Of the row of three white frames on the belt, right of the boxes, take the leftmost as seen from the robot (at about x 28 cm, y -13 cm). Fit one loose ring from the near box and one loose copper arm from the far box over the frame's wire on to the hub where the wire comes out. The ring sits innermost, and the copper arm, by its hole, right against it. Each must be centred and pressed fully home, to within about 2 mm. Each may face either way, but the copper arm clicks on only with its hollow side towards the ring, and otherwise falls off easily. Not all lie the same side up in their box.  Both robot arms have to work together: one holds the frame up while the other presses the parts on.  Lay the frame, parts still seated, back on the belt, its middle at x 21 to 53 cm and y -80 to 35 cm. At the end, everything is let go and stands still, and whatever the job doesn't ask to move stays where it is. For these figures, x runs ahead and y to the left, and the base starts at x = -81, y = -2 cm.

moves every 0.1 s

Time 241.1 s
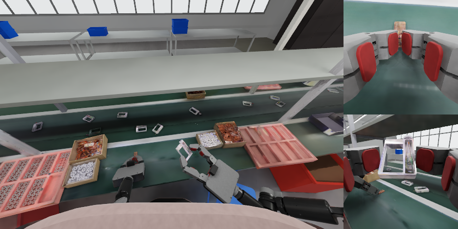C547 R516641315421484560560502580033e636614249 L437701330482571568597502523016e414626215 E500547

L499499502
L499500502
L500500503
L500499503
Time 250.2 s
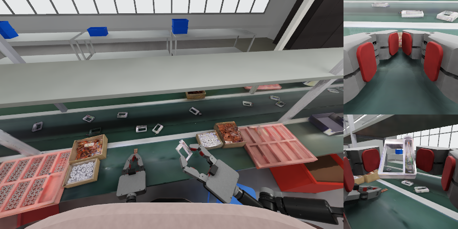C547 R516641315421484560560502580033e636614249 L435701335479531593598503521016e415627232 E500547

L500500502e507498504
L499499503e506498504
L499499503e506498504
L500500502e507498504
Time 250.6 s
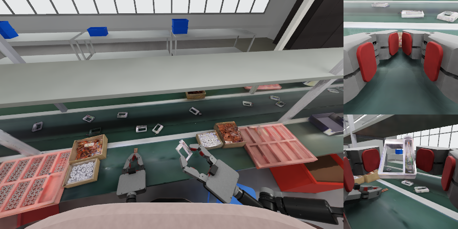C547 R516641315421484560560502580033e636614249 L435701336479531593598503521016e415627232 E500547

L500500502e507498504
Le506498503
L499500501e506498503
L499500502e506498504
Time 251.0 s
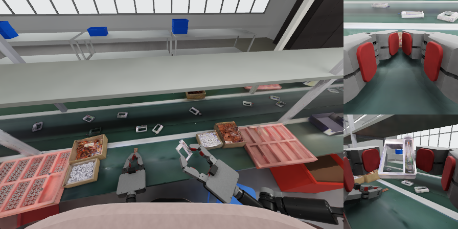C547 R516641315421484560560502580033e636614249 L434701337479531593598504521016e414627233 E500547

L499500502e506498504
L499499502e505498504
L499499502e506498504
L501500502e507498504
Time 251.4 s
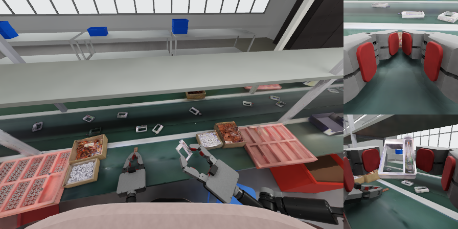C547 R516641315421484560560502580033e636614249 L434701337479531593598504521016e414627233 E500547

L500500502e507497504
L499500503e506498504
Le506498504
Le506498503
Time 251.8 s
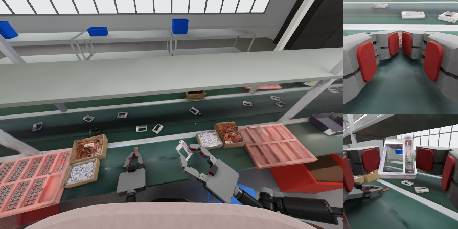C547 R516641315421484560560502580033e636614249 L434701338479531593598504521016e414627234 E500547

L499500501e505498503
L499500502e505498504
L500499503e506498504
L500499503e506498504
L499500502e506498504
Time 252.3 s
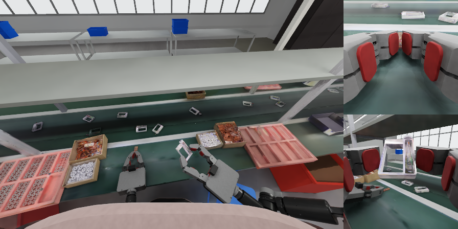C547 R516641315421484560560502580033e636614249 L434701340478531592598503522016e414627235 E500547

L499500502e506498504
L499500502e506498504
Le506498503
Le506498503
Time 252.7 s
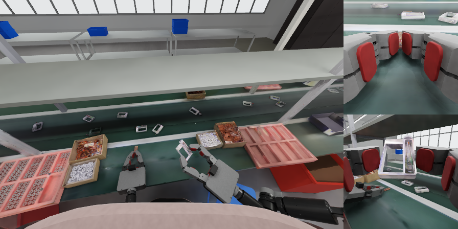C547 R516641315421484560560502580033e636614249 L434701340479531593598503521016e414627235 E500547

Le506498503
Le506498502
Le506498502
Le506498503
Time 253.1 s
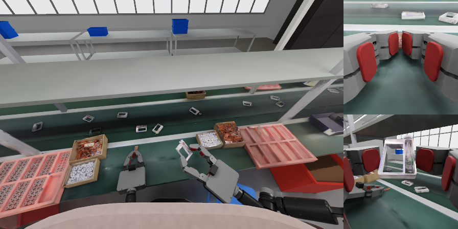C547 R516641315421484560560502580033e636614249 L434701340479531593598503522016e414627235 E500547

Le506498503
Le506498502
Le506498502
Le506498503
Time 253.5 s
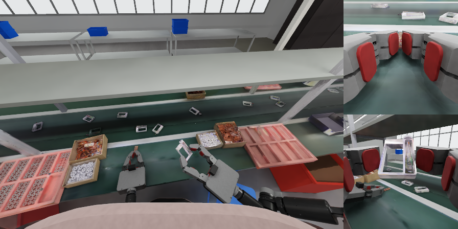C547 R516641315421484560560502580033e636614249 L433701340478531593598503522016e414627235 E500547

Le506498503
Le506498503
Le506498502
L501499503e505498505
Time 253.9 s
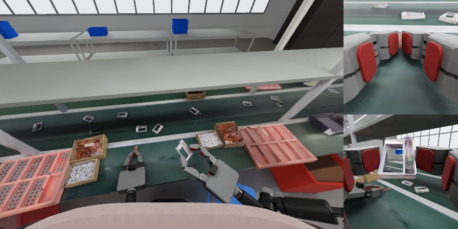C547 R516641315421484560560502580033e636614249 L433701341478531593598503522016e414627235 E500547

L500499505e504498506
L501500505501501500500
L501500505
L501499505
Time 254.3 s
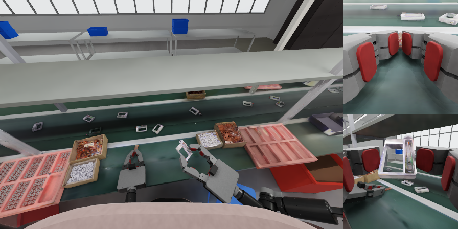C547 R516641315421484560560502580033e636614249 L434701343479530593598504521016e415626238 E500547

L500499504
L500500503
L501500503500501500500
L501499503e497500497
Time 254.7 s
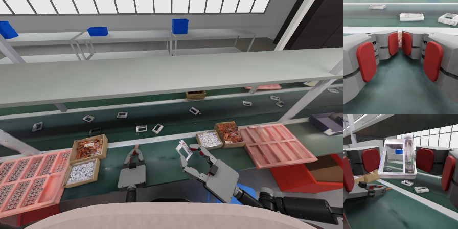C547 R516641315421484560560502580033e636614249 L434700344480530593598504520016e415626238 E500547

L500499503
L499500502
L500500502
L501500502
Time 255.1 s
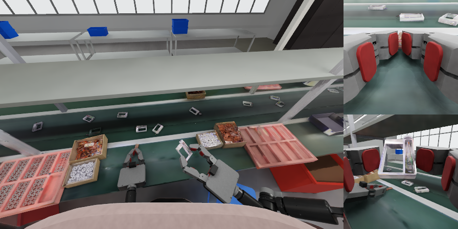C547 R516641315421484560560502580033e636614249 L434701345480530593598504520016e414626238 E500547

L501499503
L500500503500501500500
L500500502
L500499502
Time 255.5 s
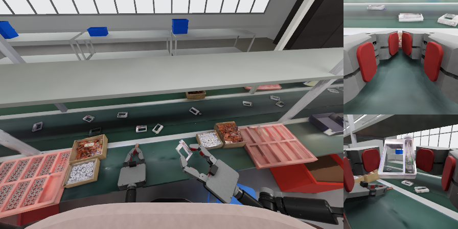C547 R516641315421484560560502580033e636614249 L434701346481530593598504519016e414626239 E500547

L501499502
L501500502
L500500503
L500499502
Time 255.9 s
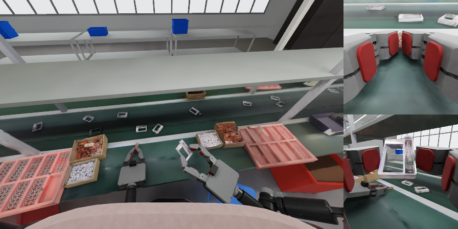C547 R516641315421484560560502580033e636614249 L434701347481530593598504519016e415626240 E500547

hold
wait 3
L501500503
L501500505500498500500
L500499505
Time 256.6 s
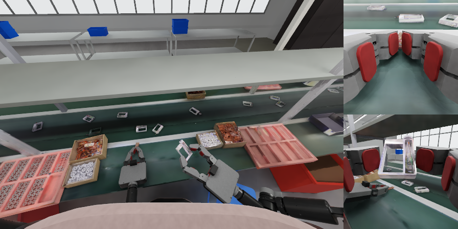C547 R516641315421484560560502580033e636614249 L434701348479530593598504520016e417625242 E500547

L501499505500498500500
L500499505500497500500
L503499506
L502499505500499500500
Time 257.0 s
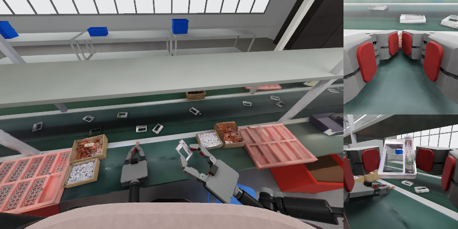C547 R516641315421484560560502580033e636614249 L434701350476530592597504524016e423622248 E500547

L501499504500498500500
L501499504
L503499504501499500500
L502499503
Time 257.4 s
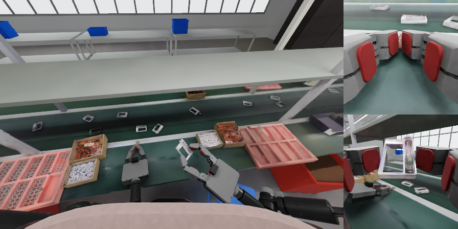C547 R516639315422483560560502580033e637613249 L434700351474531592597504526016e427619251 E500547

Re496500499 L501501502500499500500e511492503
Re499500499 L500500502e512494503
Re499500499 L501500503500499500500e506498498
L501500502e504500497
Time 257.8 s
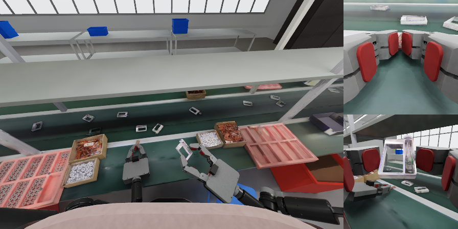C547 R516639315421484560560502580033e637613249 L434699353473531591596504527016e429618253 E500547

L501500502500499500500
L501501503
L501501503501498500500
L501500502
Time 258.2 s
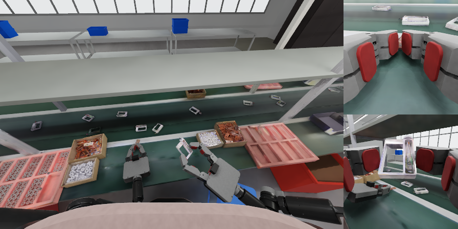C547 R519637316422483560560502580033e641612250 L437698354471530591596504529016e433617254 E500547

R501502500 L501502502
L501500503500499500500
Le504495500
hold
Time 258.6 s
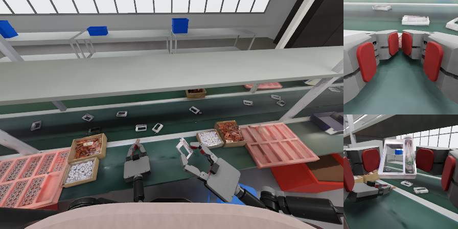C547 R519637316422483560560502580033e641612250 L437697355470531590595504530016e435616254 E500547

hold
hold
hold
hold
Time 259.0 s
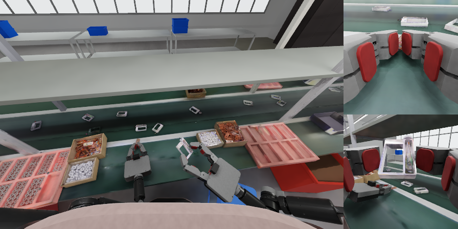C547 R519637316421483560560502580033e642612250 L438696355470530590595503530016e435616254 E500547

hold
hold
hold
hold
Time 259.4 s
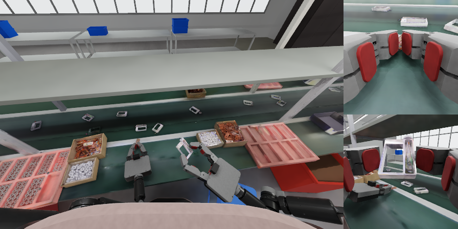C547 R519637316421483560560502580033e642612250 L438696355470530591595503530016e435616254 E500547

hold
hold
hold
hold
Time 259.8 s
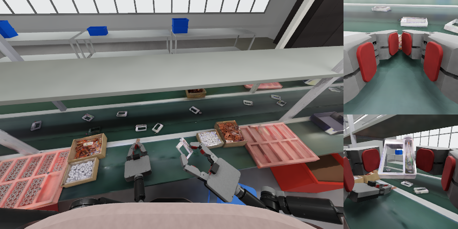C547 R519637316421483560560502580033e642612250 L438696355470530591595503530016e435616254 E500547

L500500499500502500500
L500499499500505500500
Re495498499 L498498498499509500505e433528470
R500497501 L500493498500513501505e412537459
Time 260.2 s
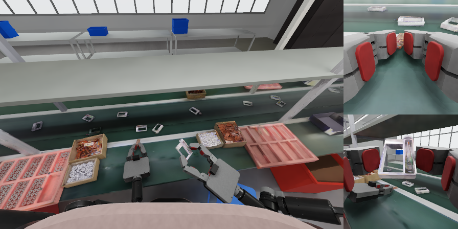C547 R516638315421484560560502580033e638613249 L437699355477531592597504523021e427619252 E500547

R500503500 L500500500500500500500
R500503500 L500500500500500500500
L498513497
R500502500 L499504501
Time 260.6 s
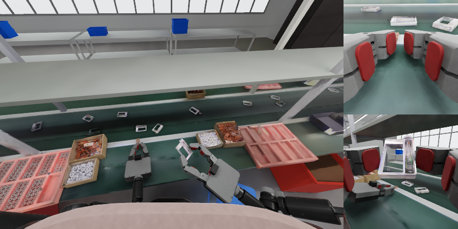C547 R516639315421484560560502580033e638613249 L440698355478531593598504521021e424621251 E500547

R500502500 L493518499
L493512498
L492505494
L499495497
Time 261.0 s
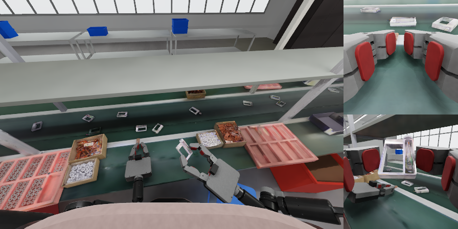C547 R516639315421484560560502580033e638613249 L441698355479531593598504521021e427619252 E500547

L490512494
L493507499e506496504
L499506499e508495504
L500506497e505497503
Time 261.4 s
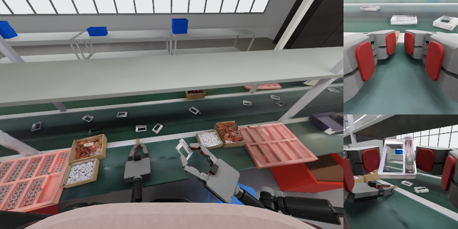C547 R516639315421484560560502580033e638613249 L439699354479531593598504521021e424621250 E500547

L502502498
L496502498
hold
hold
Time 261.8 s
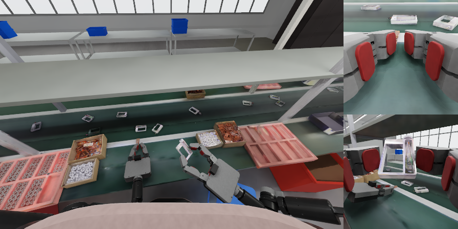C547 R516639315421484560560502580033e638613249 L439699354478532592598504521021e425620250 E500547

Le501499504
Le501499504
hold
hold
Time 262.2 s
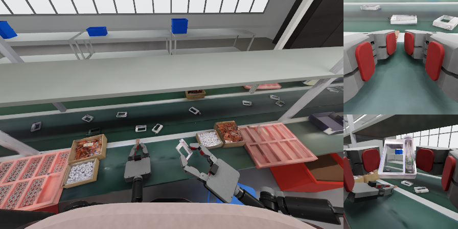C547 R516639315421484560560502580033e638613249 L439699354479532592598504521021e425620251 E500547

hold
L500500500500500500515
L500500500500500500515
L499499500500500500509
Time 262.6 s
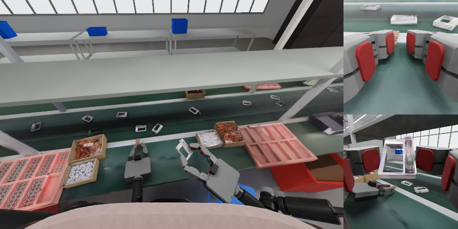C547 R516639315421484560560502580033e638613249 L439699354478532592598504522031e425620250 E500547

L499498499e489508489
L499498499e487509487
L503495500
L500495500
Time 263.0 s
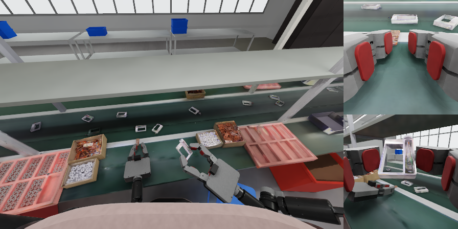C547 R516639315421484560560502580033e638613249 L439699354478533592597504522036e421623246 E500547

L499494500
L499492500
L499490500
L499489500
